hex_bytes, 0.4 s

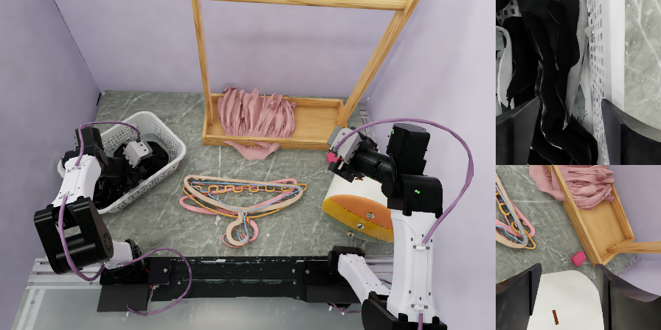R 259 618 413, -52 49 70, 46 -53 71, 57. L -337 859 464, 36 83 43, 62 13 -77, 64. Camera 966, 4 86 52, 100 -4 0

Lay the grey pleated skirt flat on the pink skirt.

8008008008008008005607787C68C29197FE8DB5BD
